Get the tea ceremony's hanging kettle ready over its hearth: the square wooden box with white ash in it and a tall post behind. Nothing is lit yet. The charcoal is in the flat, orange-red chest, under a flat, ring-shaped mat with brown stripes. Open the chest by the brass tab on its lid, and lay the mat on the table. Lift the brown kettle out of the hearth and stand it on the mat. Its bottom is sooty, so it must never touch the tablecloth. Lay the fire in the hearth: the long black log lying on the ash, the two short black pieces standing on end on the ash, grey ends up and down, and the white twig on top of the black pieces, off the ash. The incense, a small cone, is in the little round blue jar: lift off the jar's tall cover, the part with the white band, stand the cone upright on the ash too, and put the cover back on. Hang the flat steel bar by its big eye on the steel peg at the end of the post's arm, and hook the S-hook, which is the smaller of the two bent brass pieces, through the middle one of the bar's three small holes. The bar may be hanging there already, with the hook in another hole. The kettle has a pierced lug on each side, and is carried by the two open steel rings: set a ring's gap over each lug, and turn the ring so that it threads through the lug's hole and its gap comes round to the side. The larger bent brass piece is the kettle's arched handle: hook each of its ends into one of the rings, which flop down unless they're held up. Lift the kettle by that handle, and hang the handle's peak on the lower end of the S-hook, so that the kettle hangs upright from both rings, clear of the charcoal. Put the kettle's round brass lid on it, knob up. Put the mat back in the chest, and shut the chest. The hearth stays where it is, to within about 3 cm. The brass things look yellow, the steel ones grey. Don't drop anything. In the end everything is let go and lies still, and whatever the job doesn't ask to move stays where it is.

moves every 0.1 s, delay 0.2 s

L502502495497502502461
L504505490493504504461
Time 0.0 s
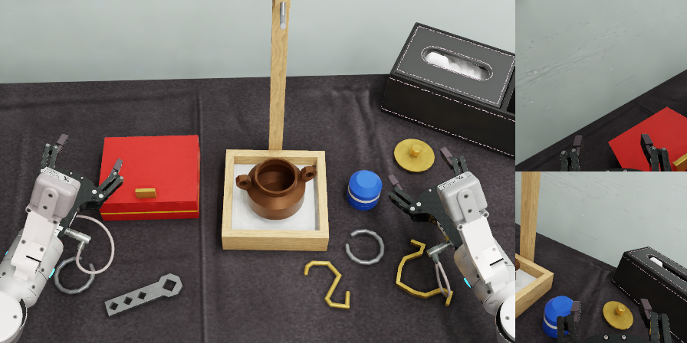C556 R556684378467513593588469536072e599657241 L443678379525507597590534474072e408656239

L509510479485509508474
L513514470479513511493
L514513464476515513500
L515514463475515513500
L515512464475515514500
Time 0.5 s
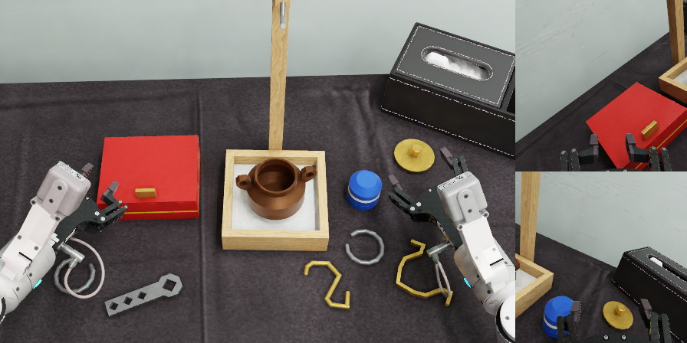C556 R556684378467513593588469536072e599657241 L448684369536536586581535452035e401650238

L515512464475516514500
L515511465476516514500
L514512466476516514500
L514511469478514512500
L512509474480512511500
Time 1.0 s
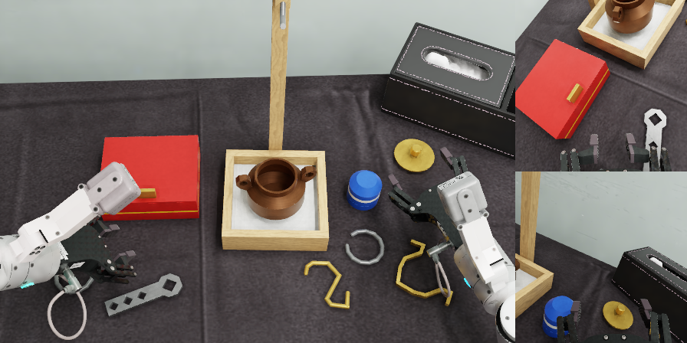C556 R556684378467513593588469536072e599657241 L456694348541579545555518419035e394638247

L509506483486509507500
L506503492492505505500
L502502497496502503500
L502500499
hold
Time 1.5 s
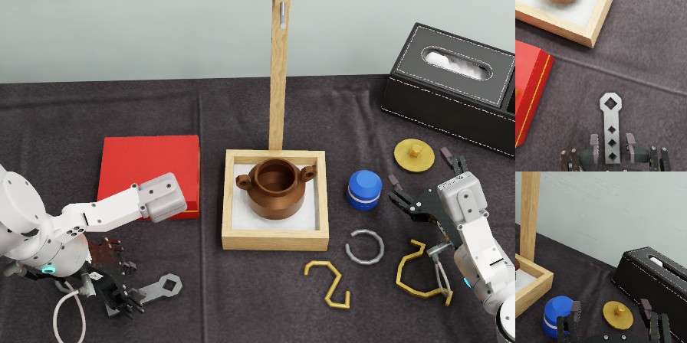C556 R556684378467513593588469536072e599657241 L461698337535593515540500408035e396633260

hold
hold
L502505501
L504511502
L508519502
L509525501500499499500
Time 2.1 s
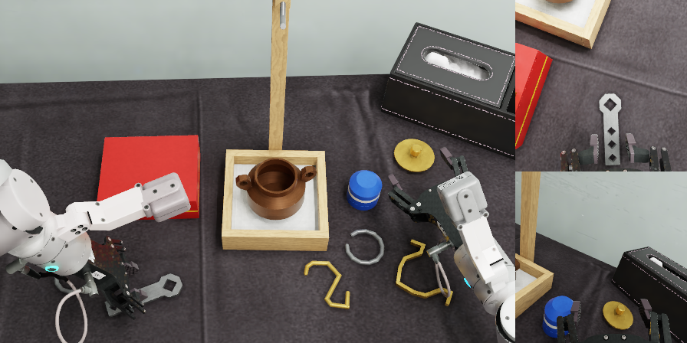C556 R556684378467513593588469536072e599657241 L461699338534593515539500408035e397633261

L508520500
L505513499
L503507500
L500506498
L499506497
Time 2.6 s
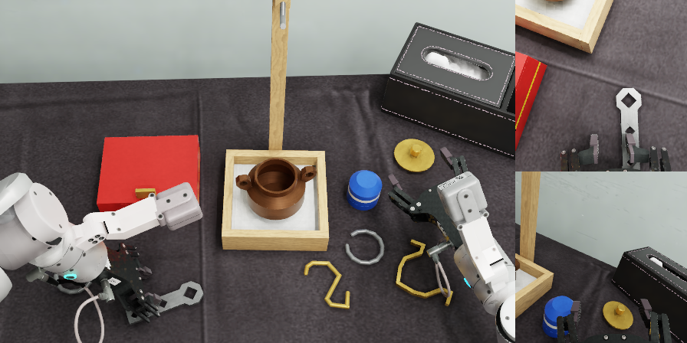C556 R556684378467513593588469536072e599657241 L464706340535592516540500408034e400637262

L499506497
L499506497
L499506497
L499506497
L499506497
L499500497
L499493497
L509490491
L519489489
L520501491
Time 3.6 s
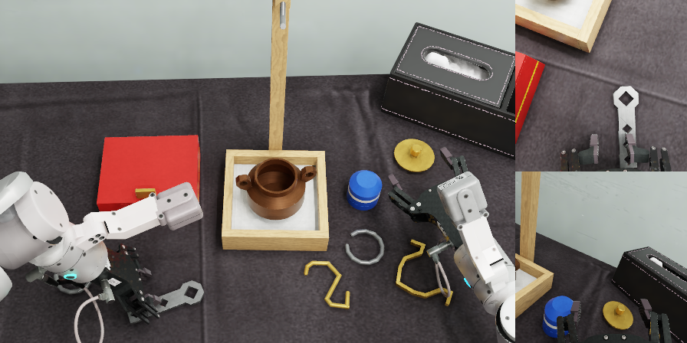C556 R556684378467513593588469536072e599657241 L465705338535593515540500409034e400637262

L516512495
L509514498
L506512499
L503506501
L502503499
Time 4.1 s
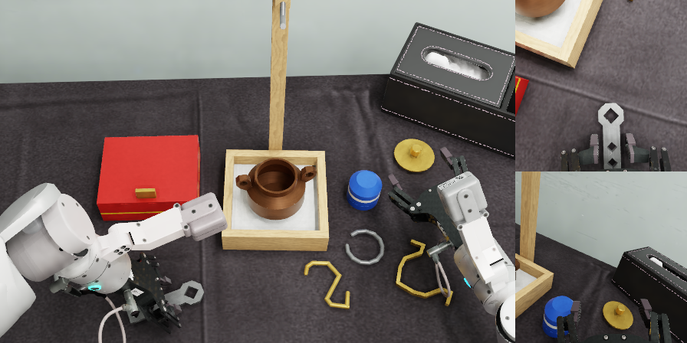C556 R556684378467513593588469536072e599657241 L471707336535592515540500408034e402639263

hold
hold
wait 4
L500501499500501500465
L500501499500501500465
L500501500500500500478
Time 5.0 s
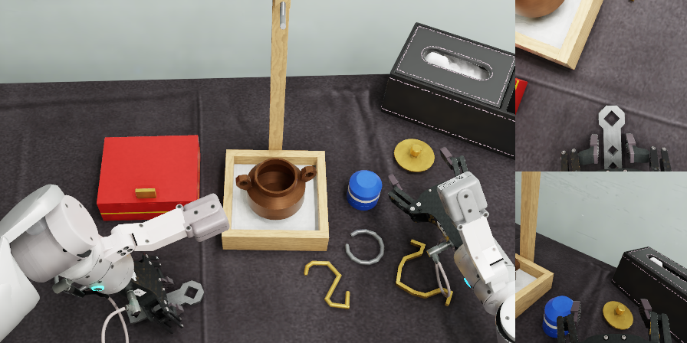C556 R556684378467513593588469536072e599657241 L472707336535592515540500408028e403639263

L500501500500500500479
L499501500500500500479
L499495500
L499489500
L505473504505497497490
L511460509510493493490
L517450514517489487490
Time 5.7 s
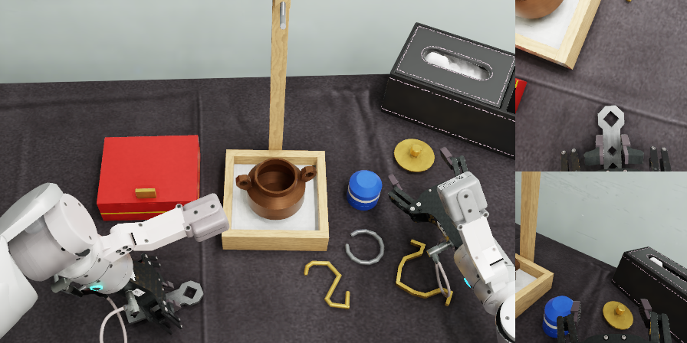C556 R556684378467513593588469536072e599657241 L472705336535592516540501408022e403640262

L522447516522485484490
L523446515524484482490
L526447512524484481490
L525447513523484481490
L526447512523485481490e533531472
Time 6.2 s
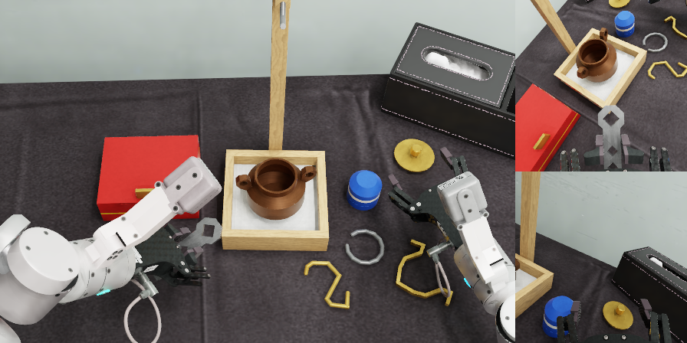C556 R556684378467513593588469536072e599657241 L481679346545569557563520425022e405650248

L525445514524484481490
L525446513523484482490
L527448512523485481490
L527447513523485481490
L526450514522485482490
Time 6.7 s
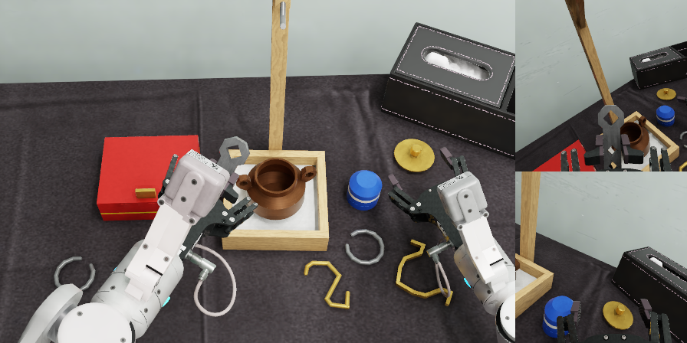C556 R556684378467513593588469536072e599657241 L492650355536520591588524460022e424664237

L527449515523485482490
L525453514521487483490
L524458513519489485490e536494533
L516470509513492490490e518492534
L513480506508495495490
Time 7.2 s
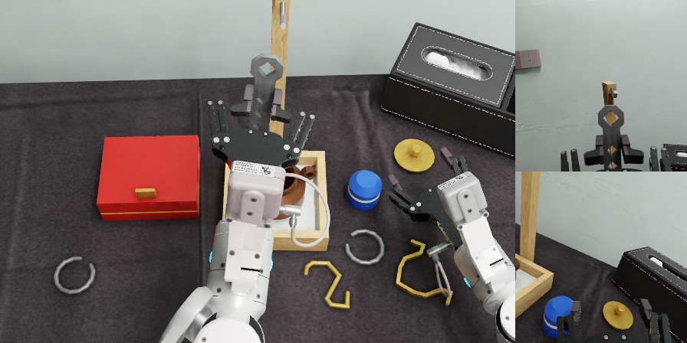C556 R556684378467513593588469536072e599657241 L502624362508472596600505493022e448669241

L506489503504498498490
L503495501e499498507
Le496498505
L500498500
hold
